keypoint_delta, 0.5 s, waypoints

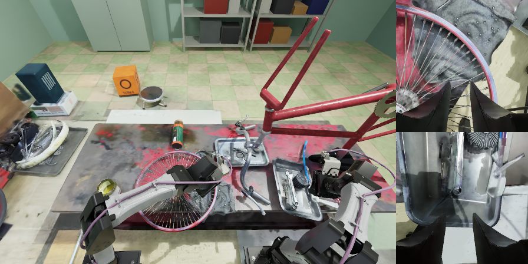R 508 708 282, 3 86 51, 100 1 -8, 32. L 51 725 294, 50 81 29, 52 -2 -86, 22. Camera 881, 1 76 65, 100 -1 0

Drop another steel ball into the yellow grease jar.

R500500500504500500495500501 L633551511493506486508504483
